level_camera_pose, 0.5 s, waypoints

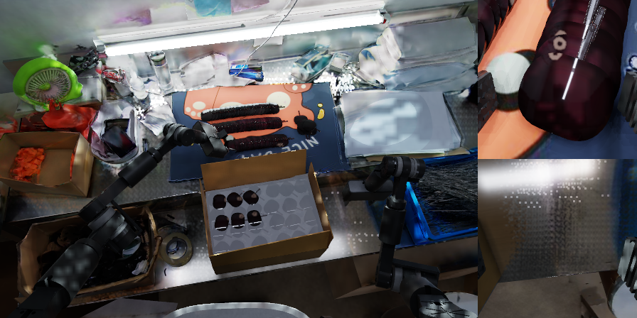R 407 1141 433, 0 100 0, 100 0 1, 80. L -61 1143 675, 62 74 25, 44 -7 -89, 73. Camera 1314, -1 88 47, 100 2 0
R602785358500600500600500501080 L485786419562574525544493411073

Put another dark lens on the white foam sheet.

L485787419562574525544493411062
